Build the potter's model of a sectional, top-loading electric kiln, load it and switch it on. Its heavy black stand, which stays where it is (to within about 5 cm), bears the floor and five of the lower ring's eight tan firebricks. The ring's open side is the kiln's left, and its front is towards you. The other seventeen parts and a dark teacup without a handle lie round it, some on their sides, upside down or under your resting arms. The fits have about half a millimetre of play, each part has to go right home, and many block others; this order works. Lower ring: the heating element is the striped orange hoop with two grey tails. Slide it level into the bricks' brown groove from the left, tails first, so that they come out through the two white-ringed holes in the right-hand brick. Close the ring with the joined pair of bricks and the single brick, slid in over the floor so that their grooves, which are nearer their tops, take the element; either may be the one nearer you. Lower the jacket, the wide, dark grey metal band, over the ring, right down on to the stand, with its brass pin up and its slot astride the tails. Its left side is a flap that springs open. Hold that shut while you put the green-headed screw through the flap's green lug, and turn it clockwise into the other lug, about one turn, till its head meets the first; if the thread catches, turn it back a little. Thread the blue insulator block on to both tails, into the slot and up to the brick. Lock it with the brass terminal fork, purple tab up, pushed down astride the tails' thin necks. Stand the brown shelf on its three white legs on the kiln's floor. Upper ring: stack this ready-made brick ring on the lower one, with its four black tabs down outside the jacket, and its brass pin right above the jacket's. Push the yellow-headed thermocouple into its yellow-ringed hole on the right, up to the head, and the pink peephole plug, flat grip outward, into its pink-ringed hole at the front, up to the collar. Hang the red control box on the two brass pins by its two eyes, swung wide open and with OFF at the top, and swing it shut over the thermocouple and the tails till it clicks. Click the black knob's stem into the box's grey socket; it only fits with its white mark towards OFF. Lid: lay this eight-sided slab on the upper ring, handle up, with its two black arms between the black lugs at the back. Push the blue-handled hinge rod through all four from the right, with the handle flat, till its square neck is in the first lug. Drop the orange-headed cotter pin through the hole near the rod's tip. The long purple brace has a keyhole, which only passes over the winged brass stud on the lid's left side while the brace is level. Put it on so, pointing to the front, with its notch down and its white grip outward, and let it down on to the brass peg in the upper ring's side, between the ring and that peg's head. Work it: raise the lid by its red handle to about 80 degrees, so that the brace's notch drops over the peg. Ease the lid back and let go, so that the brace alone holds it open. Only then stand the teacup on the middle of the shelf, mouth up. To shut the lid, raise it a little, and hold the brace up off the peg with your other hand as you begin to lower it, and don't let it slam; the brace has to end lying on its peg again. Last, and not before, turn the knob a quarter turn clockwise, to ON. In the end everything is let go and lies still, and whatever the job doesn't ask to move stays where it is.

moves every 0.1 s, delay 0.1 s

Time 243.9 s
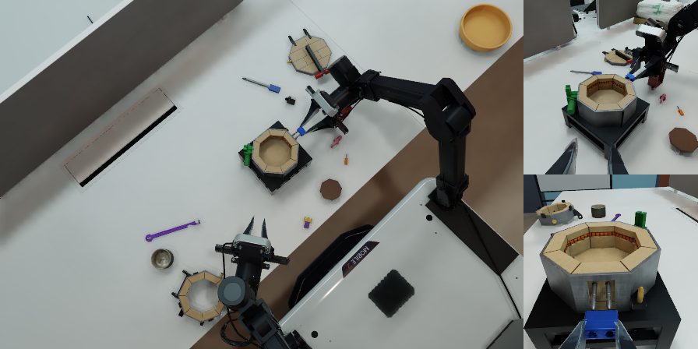C578 R525778341423519439438501578023 L494747278519522596598502480024

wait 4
R502498501499499501490
R504497502498498502490
R506497502497497502490
R506498501497498502490
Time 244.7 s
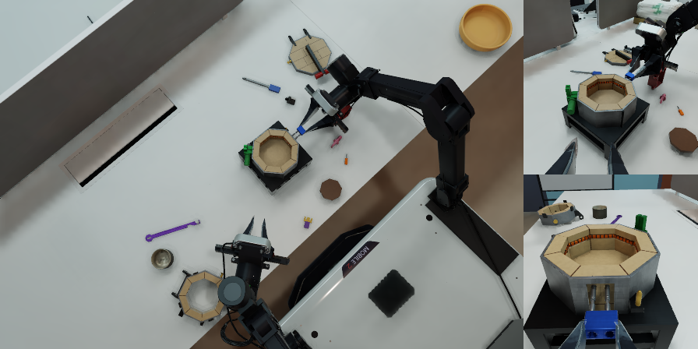C578 R525777342424518437436500577023 L494747278519522596598502480024

R505499500497499501490
R502499500
R502499500
R502499501
